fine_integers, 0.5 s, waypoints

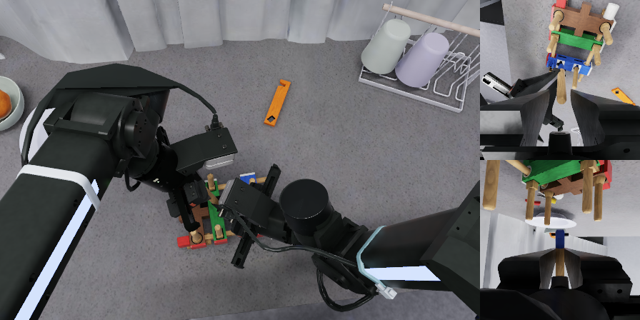R 325 -13 156, 59 68 -44, -77 64 -5, 11. L 337 12 213, -12 -41 -91, 98 7 -17, 27. Camera 157 6 756, 36 -11 -92, -29 -96 1
32498,-1316,15611,-9070,18500,4997,1098,33730,1172,21324,19373,21580,-5860,2705

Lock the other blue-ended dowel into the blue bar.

32492,-1313,15606,-9065,18503,5001,0,33896,1174,21209,19263,21669,-5836,0
